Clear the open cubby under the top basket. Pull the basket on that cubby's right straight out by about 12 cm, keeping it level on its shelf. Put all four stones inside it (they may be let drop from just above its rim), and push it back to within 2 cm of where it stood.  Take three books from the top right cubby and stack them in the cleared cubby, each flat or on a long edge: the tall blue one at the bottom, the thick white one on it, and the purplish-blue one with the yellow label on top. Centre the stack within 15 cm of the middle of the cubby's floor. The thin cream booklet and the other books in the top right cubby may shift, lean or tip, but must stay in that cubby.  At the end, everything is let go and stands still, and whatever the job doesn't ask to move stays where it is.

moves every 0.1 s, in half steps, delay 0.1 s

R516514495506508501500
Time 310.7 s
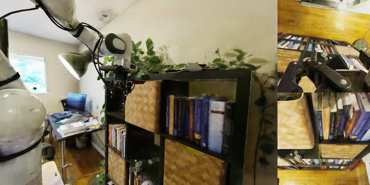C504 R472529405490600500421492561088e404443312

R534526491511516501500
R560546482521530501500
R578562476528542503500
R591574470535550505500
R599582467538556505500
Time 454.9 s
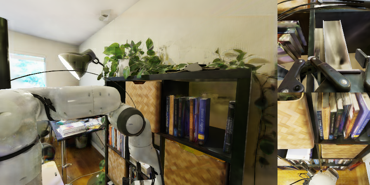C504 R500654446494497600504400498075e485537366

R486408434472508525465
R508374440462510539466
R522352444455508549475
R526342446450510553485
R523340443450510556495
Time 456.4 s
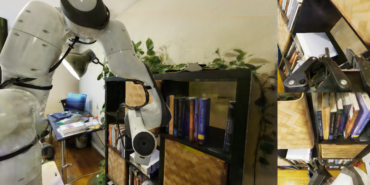C504 R514586412511545589587453513040e452453343

R558340407487562541500
R560338408489562540500
R560338408490564539500
R560338408491564540500
R565342412493564536500
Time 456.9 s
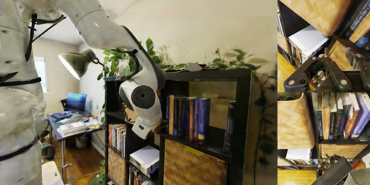C504 R525561396525559577596479485040e428442330

R551380436497550525500
R559380440499552524500
R581380445499552521500
R608370446499558521500
R634368462502554512500
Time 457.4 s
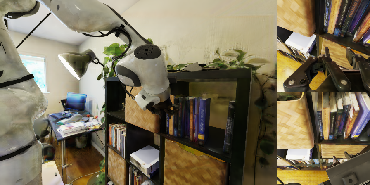C504 R535541382533569564590496457040e413441323

R645378476505550503500
R638400489507542499500
R633422496506536498500
R617440501505530496500
R602450505505524496500
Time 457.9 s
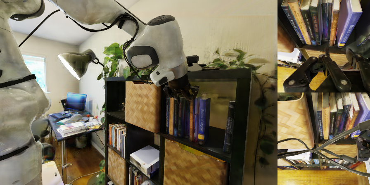C504 R554524376545570555577500437040e415441325

R580458507505518496500
R565460507506516495500
R549464507505512493500
R539468507505510493500
R533468509503510495500
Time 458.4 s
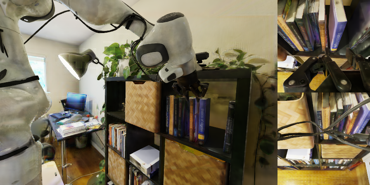C504 R562521376548570552573501432040e421441327

R530470509503508495500
R530470509503508495500
R530470509505508493500
R525476508503506495500
R516484507505504496500
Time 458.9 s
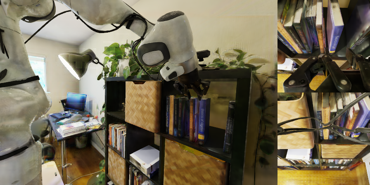C504 R564519376550570551572500430040e422441327

R509492505
R503498503
hold
hold
hold
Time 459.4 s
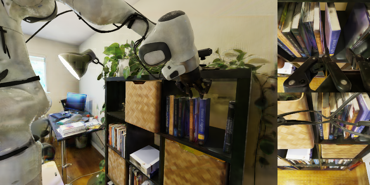C504 R566518376552568552570501429040e423442328

hold
hold
hold
hold
hold
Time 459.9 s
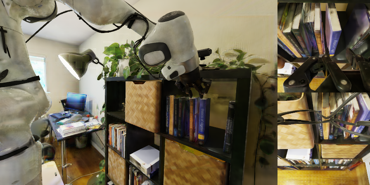C504 R566518377552568552570501429040e423442328

hold
hold
R515504509502498499500
R532510521505494496500
R561518538508488494500
R588526552510484490500
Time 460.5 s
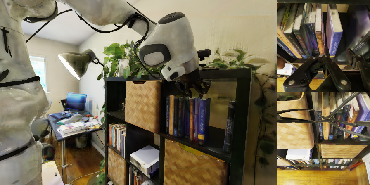C504 R567518378552566554572500430040e425442328

R590532554509486492500
R581538553506488495500
R564532544504492499500
R547522536503494500500
R534510526
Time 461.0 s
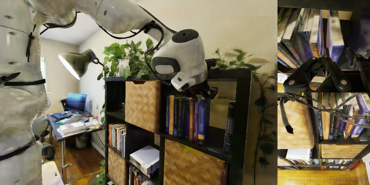C504 R578524386551562559576499435040e437445333

R525504518
R517498512
R512496508
R511496507
R509496505
